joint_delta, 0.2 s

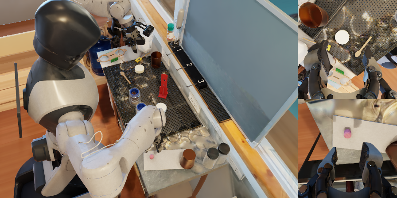R joints 80 -34 -73 -128 5 -32 64, 295 -294 84, 1 -2 -100, 99 -14 1, 43. L joints -61 -26 40 -106 -23 -11 -69, 426 261 213, 27 -26 -93, -70 -71 0, 60. Camera 106 -749 1082, 22 58 -78, 93 -36 0

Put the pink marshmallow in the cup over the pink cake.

R495512493502487496493501 L500500500500500500500501
